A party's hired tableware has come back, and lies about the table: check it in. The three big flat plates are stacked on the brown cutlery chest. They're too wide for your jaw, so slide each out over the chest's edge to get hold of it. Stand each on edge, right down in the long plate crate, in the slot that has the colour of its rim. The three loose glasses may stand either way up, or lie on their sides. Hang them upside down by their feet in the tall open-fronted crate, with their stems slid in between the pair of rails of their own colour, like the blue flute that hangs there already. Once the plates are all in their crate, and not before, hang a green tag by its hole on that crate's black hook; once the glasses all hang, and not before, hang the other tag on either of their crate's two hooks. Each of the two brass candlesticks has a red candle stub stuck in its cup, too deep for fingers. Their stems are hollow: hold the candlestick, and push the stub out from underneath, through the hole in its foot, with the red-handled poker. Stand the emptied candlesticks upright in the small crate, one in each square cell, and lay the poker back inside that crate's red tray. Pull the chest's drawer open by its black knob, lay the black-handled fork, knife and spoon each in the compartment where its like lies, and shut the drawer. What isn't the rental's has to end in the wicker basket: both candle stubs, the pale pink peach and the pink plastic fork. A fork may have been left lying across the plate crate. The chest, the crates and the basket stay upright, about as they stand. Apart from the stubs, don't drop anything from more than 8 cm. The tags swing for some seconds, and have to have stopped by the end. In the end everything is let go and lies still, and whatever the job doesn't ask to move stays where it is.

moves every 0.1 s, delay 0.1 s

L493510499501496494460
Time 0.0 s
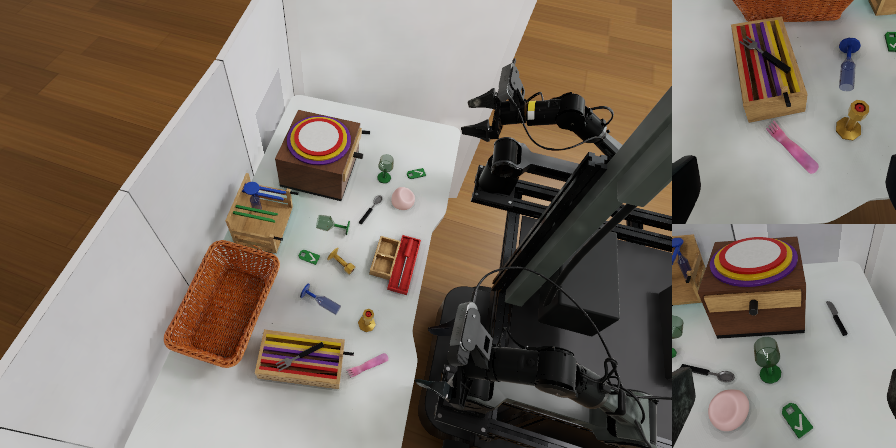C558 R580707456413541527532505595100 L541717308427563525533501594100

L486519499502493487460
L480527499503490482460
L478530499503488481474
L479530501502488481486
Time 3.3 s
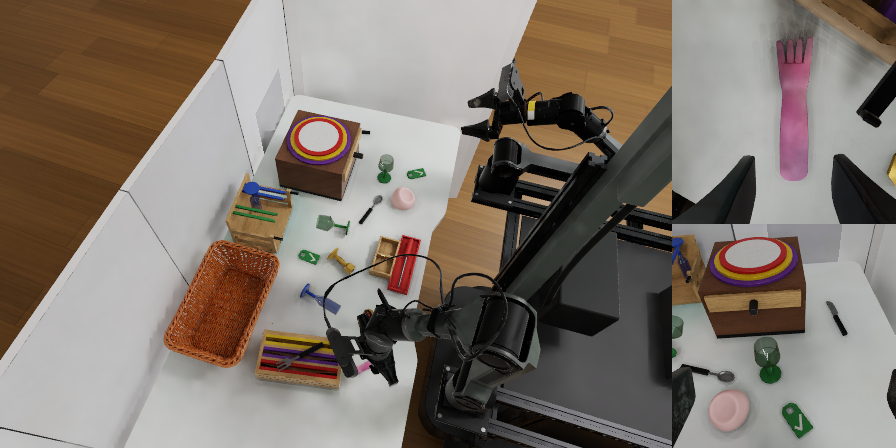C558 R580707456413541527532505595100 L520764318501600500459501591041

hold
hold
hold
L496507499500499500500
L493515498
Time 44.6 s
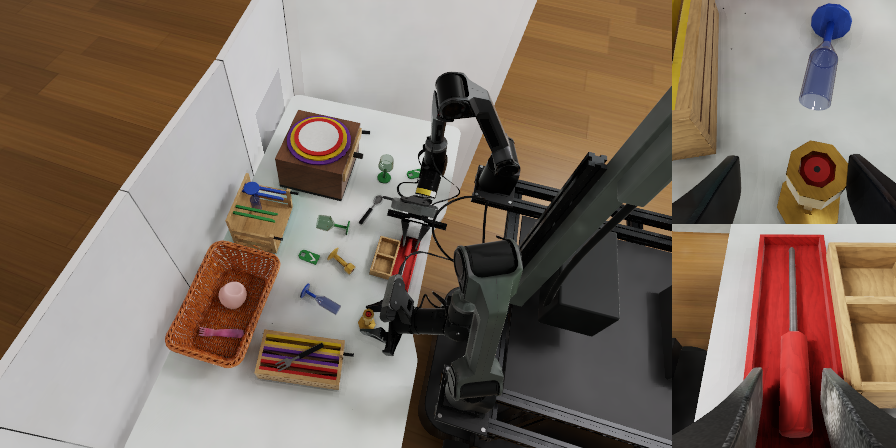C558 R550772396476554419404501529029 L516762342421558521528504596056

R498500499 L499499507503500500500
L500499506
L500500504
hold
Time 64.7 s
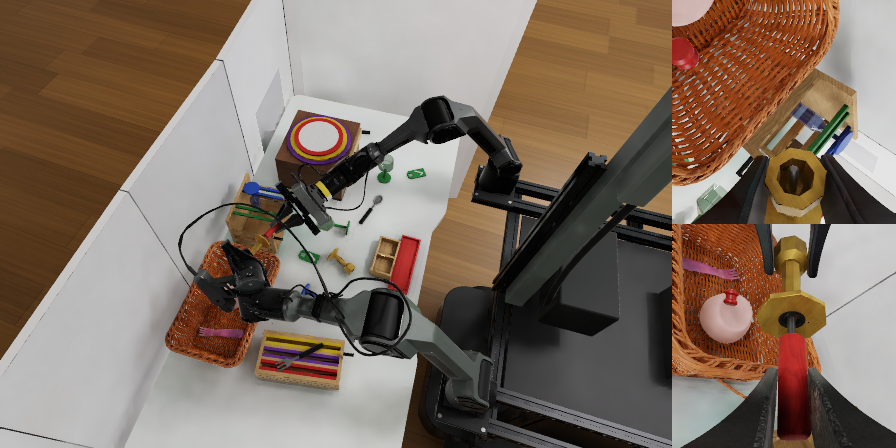C558 R459737390423526441443429543015 L445736370477565573444430544027

R499499498 L499500498
L499500498
hold
hold
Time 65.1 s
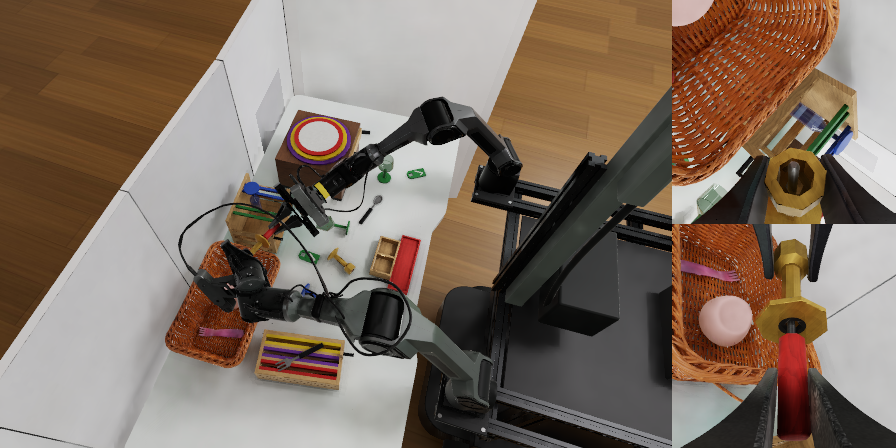C558 R459737389423526441443429543015 L445736370477565573444430544027

hold
R504500510
R508501521
R514502526
R517502531
R517502532
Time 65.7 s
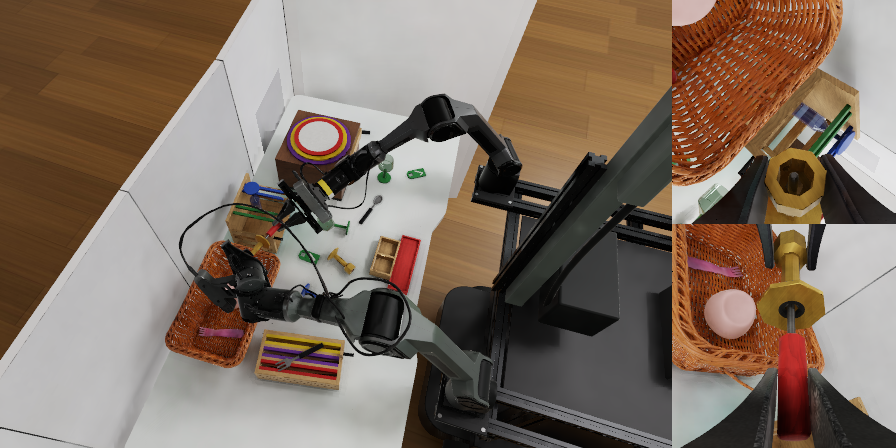C558 R461738393424526441442431544015 L446736370478565573443431544027

R517502531
R518502531
R518502531
R518502531
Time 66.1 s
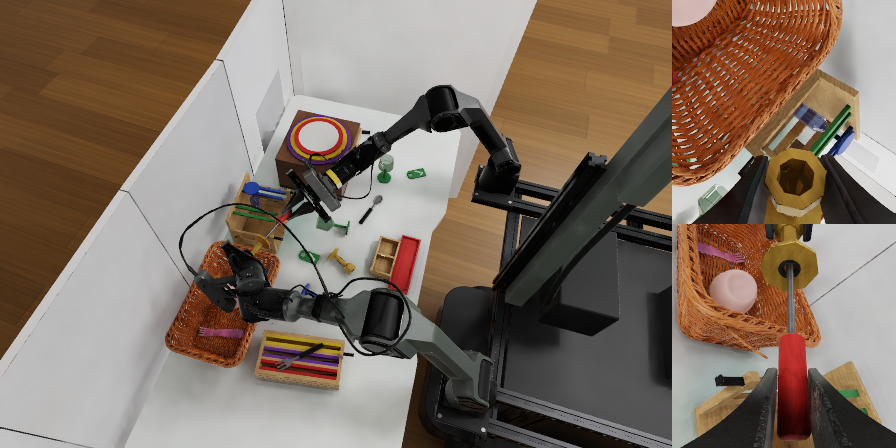C558 R466739401424526441443431544015 L446736370478565573443431544027

R518502531
R518502531
R519501529
R515495517501499503490
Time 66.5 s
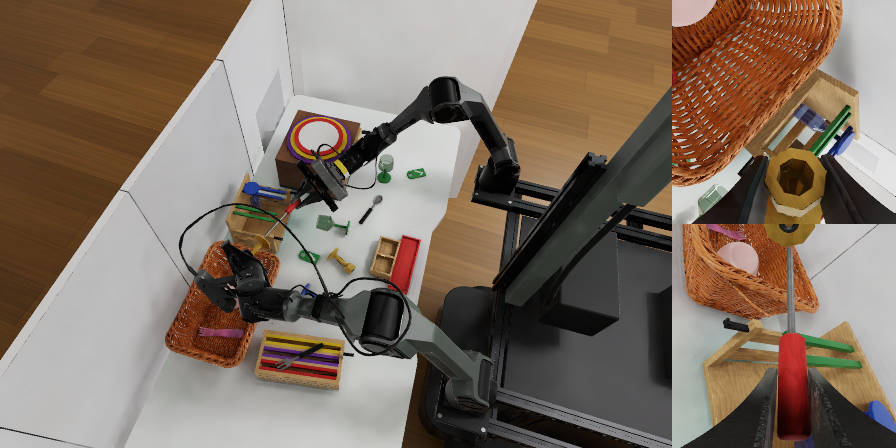C558 R471742412423528443442432545015 L445736370478565573443430544027

R510492506501498504490
R506491499501498504490 L505493496494502505490
R505491497500498503490 L511487493488505509490
R504491498500498503490 L516484491482507513490
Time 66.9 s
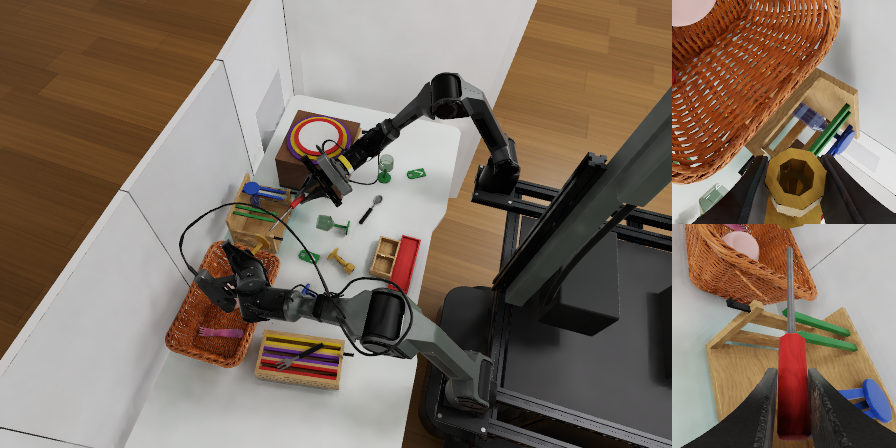C558 R473742415423528443443431544015 L446735369477566572445430546027

R504491498500498503490 L519485492480508514490
R503493498 L521489497480508514490
R502496499 L522493499481509514490
L523496504482510515490
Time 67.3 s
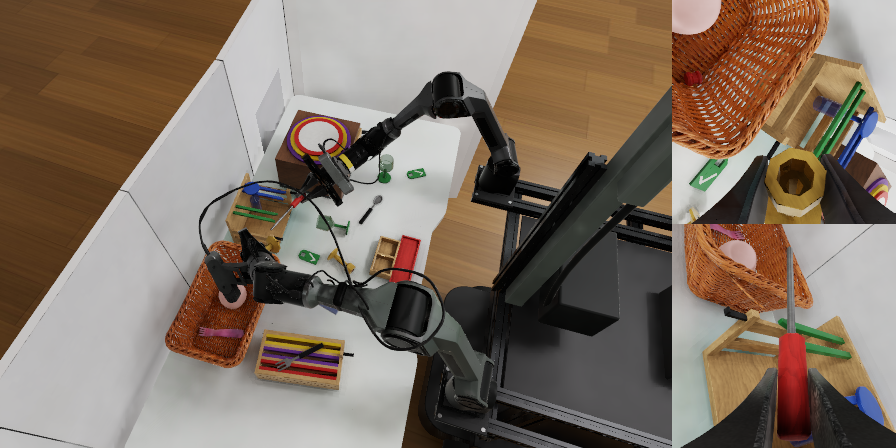C558 R474740415423526442444430543015 L453728368474575560462434565027

L523497508483511516490
L523498511484512517490
L522499513485513517490
L522500513486514517490
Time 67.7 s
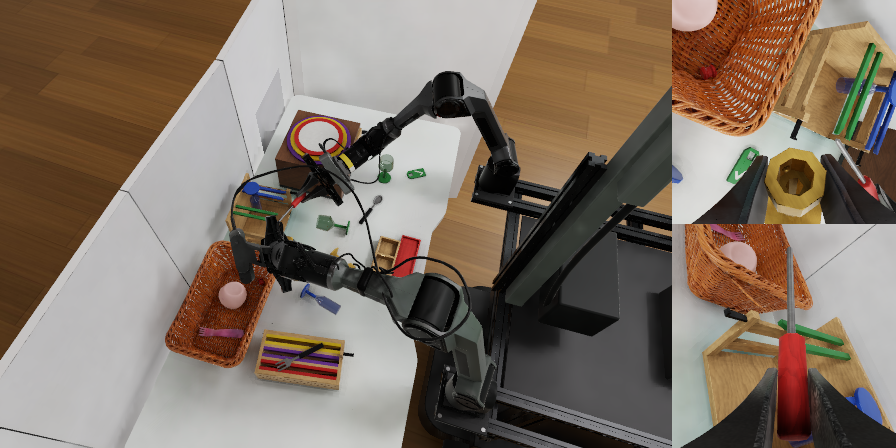C558 R474740415423526442444429543015 L462726370469581551482443580027

L522500513487515518490
L522501514488516518490
L522501515489516519490
L522502516490517519490
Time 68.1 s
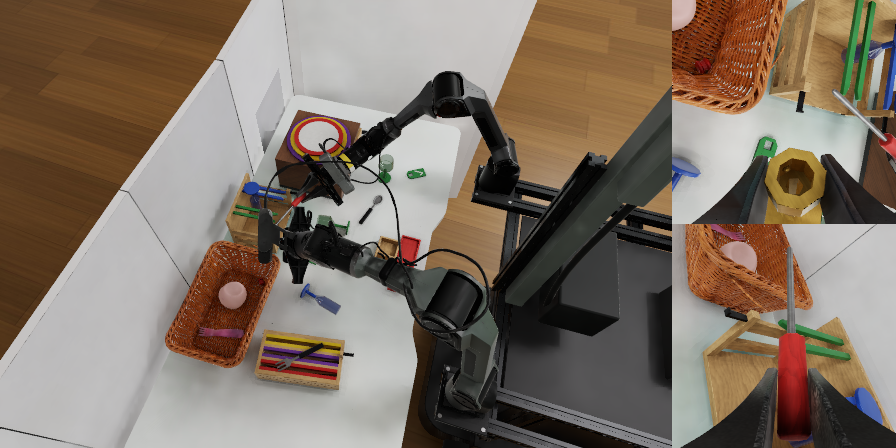C558 R474740415423526442444429543015 L471727375465582545504453588027

L523502516491517520490
L523504517492518520490
L524504518493519520490
L525505520494520519490
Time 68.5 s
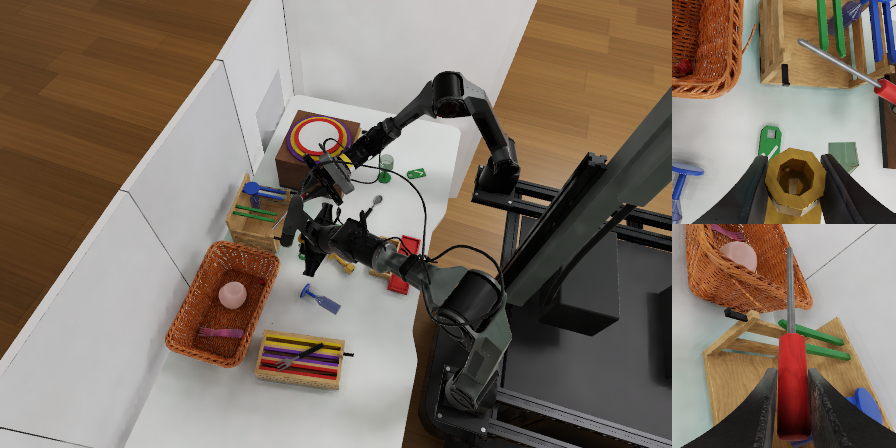C558 R474740415423526442444429543015 L480728379459580545529464589027

L527506520495520519490
L528508521497521519490
L530509521498522519490
L531509521500523517490
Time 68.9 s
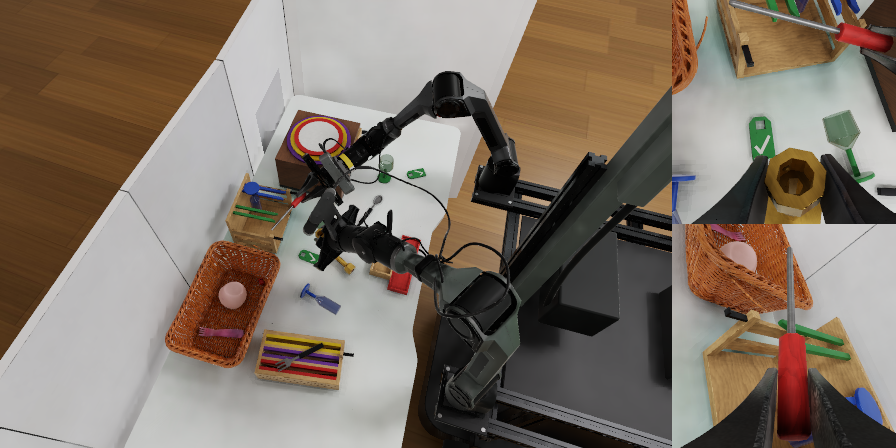C558 R474740415423526442444429543015 L490732384456575549553477582027

L532509521502523515490
L533509521503524514490
L535509520503525513490
L536509519503527512490
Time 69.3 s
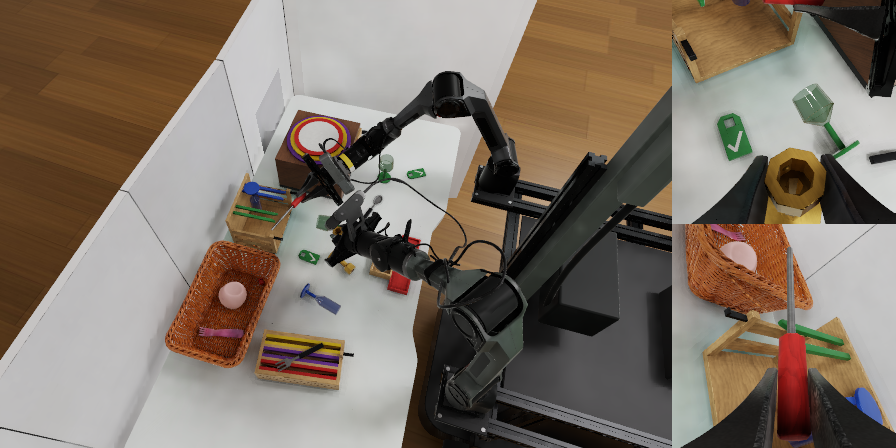C558 R474740415423526442444429543015 L500737388459570558572486568027

L538509519504528510490
L540510518505528508490
L541512516505528506490
L541515514504527505490
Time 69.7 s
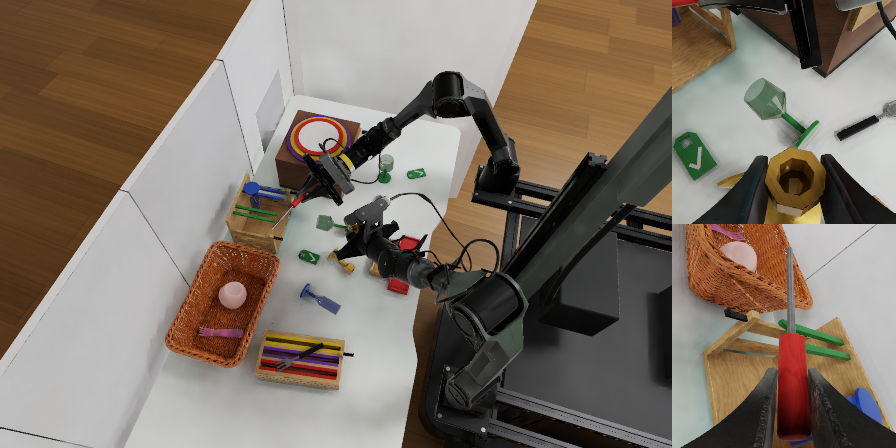C558 R474740415423526442444429543015 L510739392469563571589494545027

L542518512503528505490
L541520510502527504490
L537519508501524503490
L532518506501520502490
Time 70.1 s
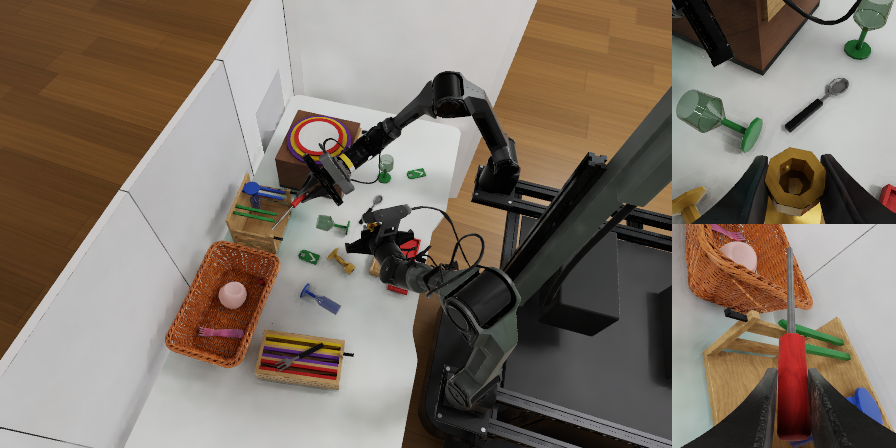C558 R474740415423526442444429543015 L521743396486560579598498519027

L527517504501517501490
L524516503501514500490
L521514502501512499490
L519513501500510499490
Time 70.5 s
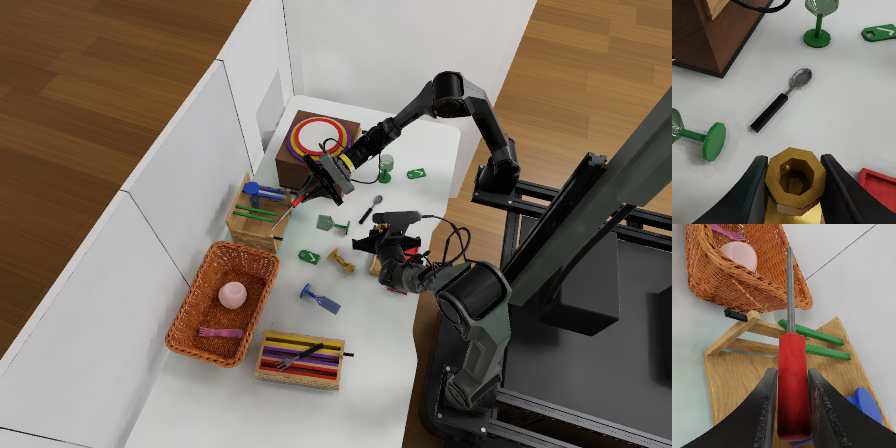C558 R474740415423526442444429543015 L528746397496559581600501504027

L517512501500509499490
L516512501500509499490
L516512500500509498490
L517512500501509498490
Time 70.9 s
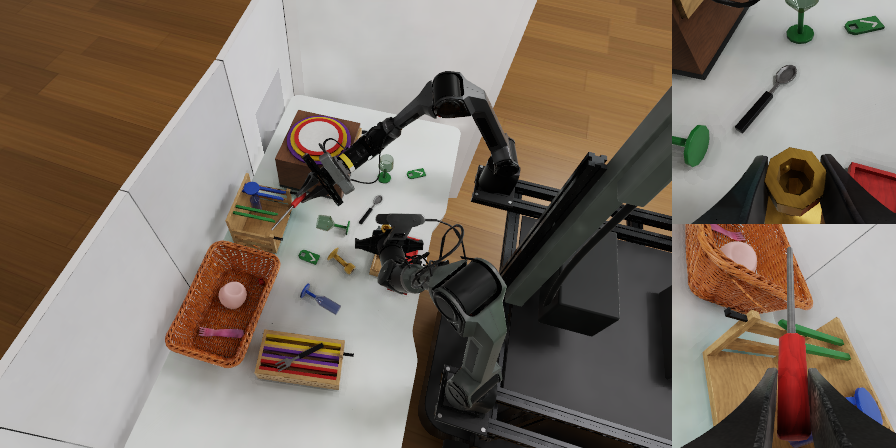C558 R474740415423526442444429543015 L530748398501559581600502498027

L514509500501507498490
L512507500500505498490
L510506500500504498490
L509506499500503497490
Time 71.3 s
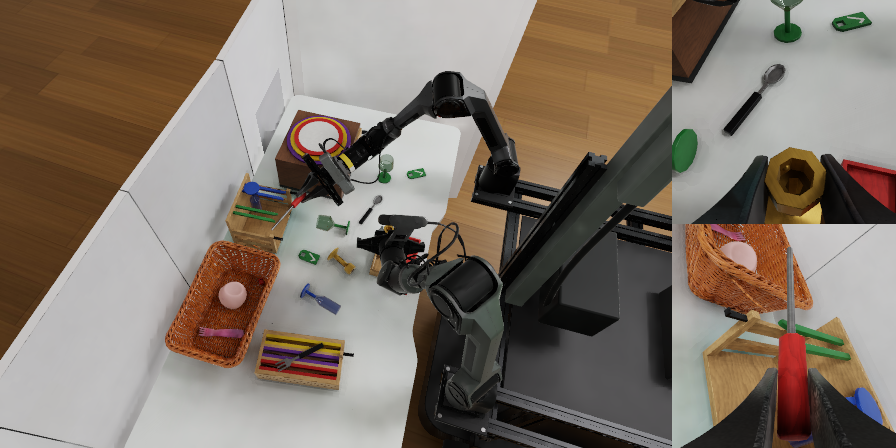C558 R474740415423526442444429543015 L532749398504558581600503494027

L508506499500503497490
L508506499500503497490
L508505499500503498490
L505504499
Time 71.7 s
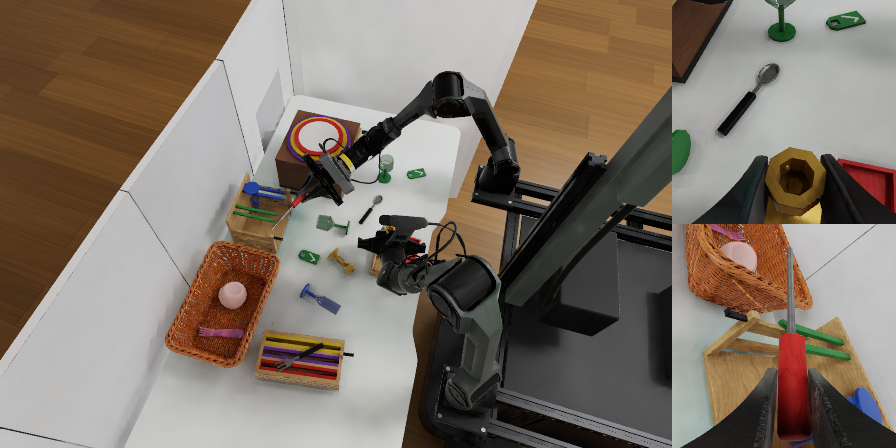C558 R474740415423526442444429543015 L533750398506558581600502492027

L503502500
hold
hold
hold
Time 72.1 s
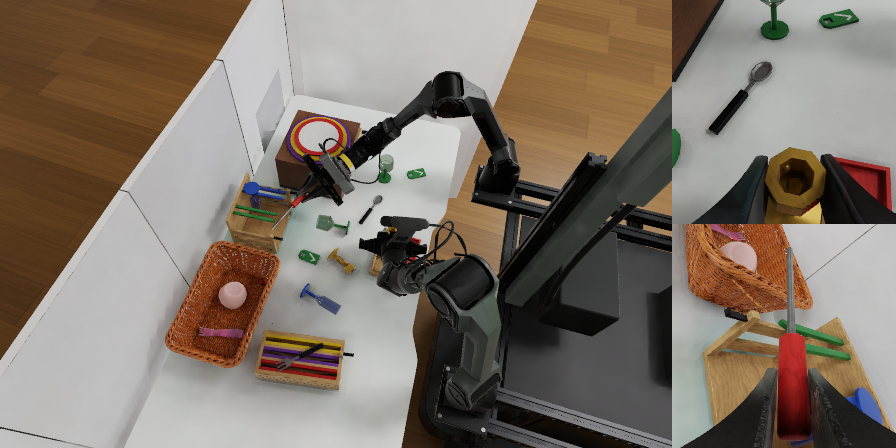C558 R474740415423526442444429543015 L534751398508558581600500491027

L499502500
L499505500
L499506500
L498507500500499500490
L497506501
L497506501
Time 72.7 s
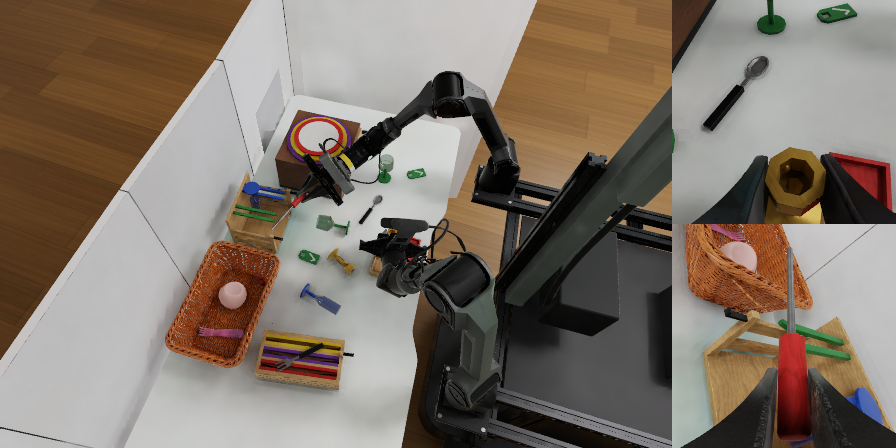C558 R474740415423526442444429543015 L535753398508559581599500490027

L498503501
L498501500
hold
hold
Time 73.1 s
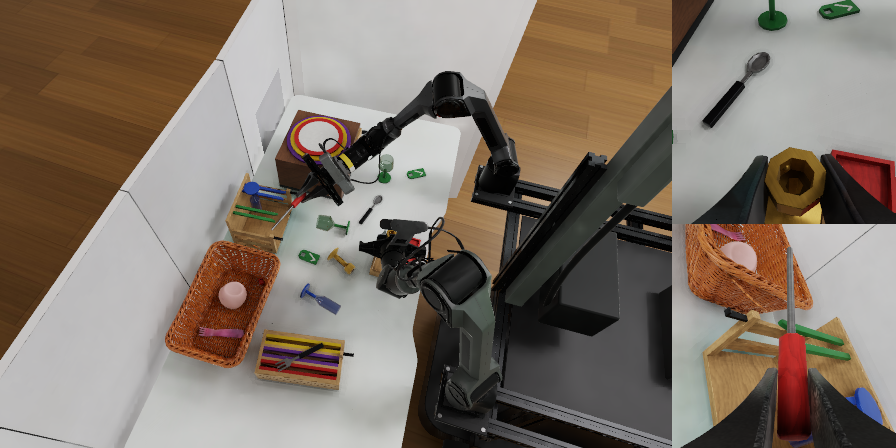C558 R474740415423526442444429543015 L534754398508559581600500490027

hold
hold
L499502501
L499504501
L499505501
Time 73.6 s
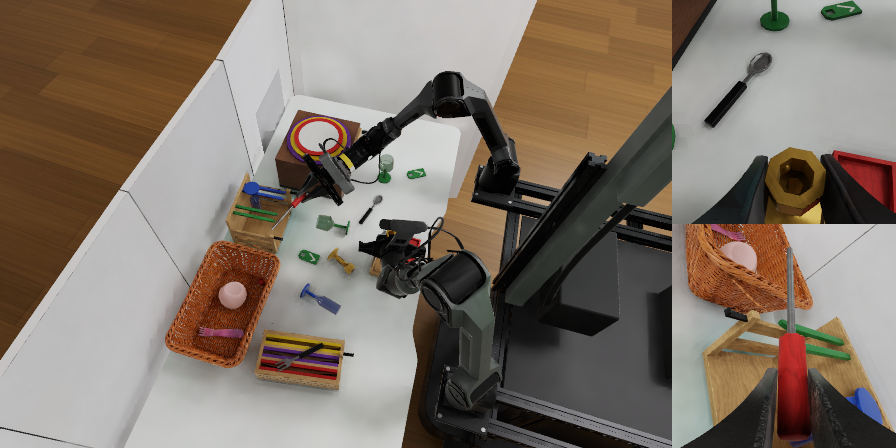C558 R474740415423526442444429543015 L534755398507558581600500491027

L499505500
L500503500
hold
hold
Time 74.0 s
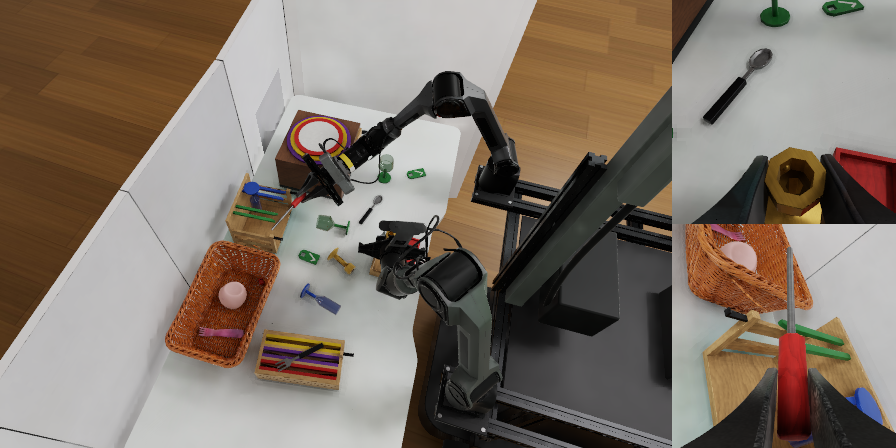C558 R474740415423526442444429543015 L534756398507558581600500491027

hold
L500503500
L500506500
L500509500
